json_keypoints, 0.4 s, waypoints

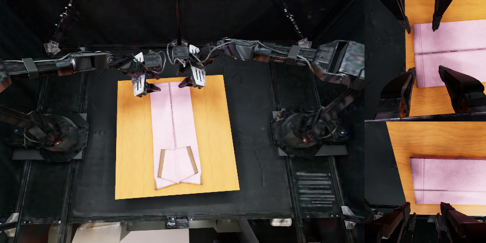R 180 2 147, -7 62 -78, -99 -12 -1, 40. L 167 85 144, 4 -62 -78, -100 -6 0, 40. Camera -200 5 840, 30 -1 -95, -2 -100 1
{"right": {"points": [188.2, -73.1, 240.5, 209.6, 5.4, 147.4, 150.4, -1.6, 147.0]}, "left": {"points": [162.3, 160.1, 237.8, 137.4, 83.4, 144.1, 197.0, 87.2, 144.2]}}

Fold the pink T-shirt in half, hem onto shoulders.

{"right": {"points": [203.5, -71.0, 234.2, 225.0, 5.8, 139.6, 164.9, -0.7, 140.0]}, "left": {"points": [178.9, 161.8, 233.5, 153.7, 84.9, 139.9, 214.3, 89.6, 139.5]}}
